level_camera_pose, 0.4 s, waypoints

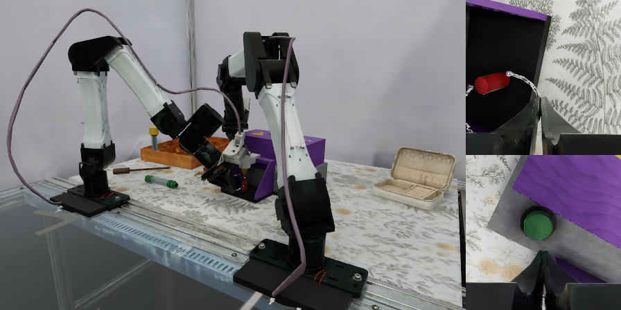R 10 231 977, 10 88 46, 98 -2 -19, 0. L -3 315 826, 72 69 -3, -44 43 -79, 4. Camera 350, 0 26 97, 100 1 0
R503558494510588546598498481000 L499579456572569497456543421004

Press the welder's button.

R503545491509587549598501481000 L495578452572569497456543421000
